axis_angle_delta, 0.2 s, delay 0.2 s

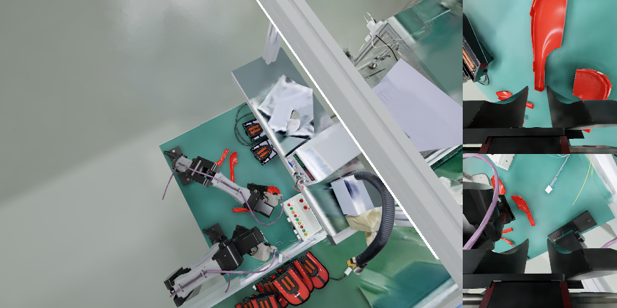R 121 -207 207, 38 -5 -92, -68 -69 -24, 41. L 276 -63 34, 48 18 -86, -47 -77 -43, 42. Camera 124 -100 1252, 11 20 -97, 88 -48 0

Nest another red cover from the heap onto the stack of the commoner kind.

right rotation: 0.77 0.00 0.64 0.1; gripper: 4.2
left position: 0.0 0.6 2.5; rotation: -0.60 0.77 0.22 0.9; gripper: 4.2
